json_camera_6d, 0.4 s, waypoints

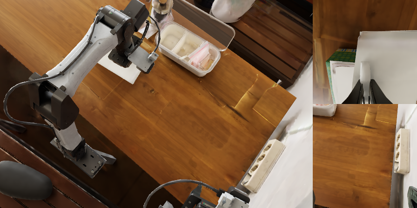R 150 225 616, 31 -43 85, 90 43 -11, 98. L -93 -153 857, 3 19 98, -51 85 -15, 9. Camera 972, 0 -25 -97
{"right": {"position": [0.150, 0.225, 0.616], "rotation": [0.317, -0.792, -0.522, 0.898, 0.428, -0.105], "gripper": 0.098}, "left": {"position": [-0.093, -0.153, 0.857], "rotation": [0.861, 0.495, -0.117, -0.508, 0.849, -0.148], "gripper": 0.009}}

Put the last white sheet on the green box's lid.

{"right": {"position": [0.150, 0.225, 0.617], "rotation": [0.317, -0.793, -0.521, 0.898, 0.428, -0.106], "gripper": 0.098}, "left": {"position": [-0.139, -0.197, 0.858], "rotation": [0.856, 0.502, -0.121, -0.515, 0.848, -0.126], "gripper": 0.000}}
